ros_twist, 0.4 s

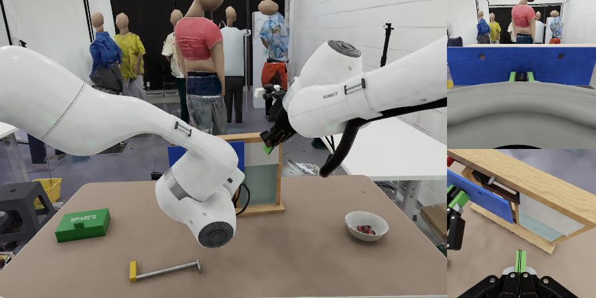R 496 -145 272, 50 35 -79, 57 -82 0, 0. L 525 30 228, 100 9 1, 9 -100 0, 21. Camera -268 -27 581, 93 1 -37, -1 -100 -4

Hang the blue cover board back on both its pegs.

right_twist: {linear: {x: 0.000, y: 0.000, z: 0.000}, angular: {x: 0.00, y: 0.00, z: 0.00}}
right_gripper: {position: 0.000}
left_twist: {linear: {x: 0.006, y: 0.002, z: 0.000}, angular: {x: 0.00, y: 0.00, z: 0.00}}
left_gripper: {position: 0.000}
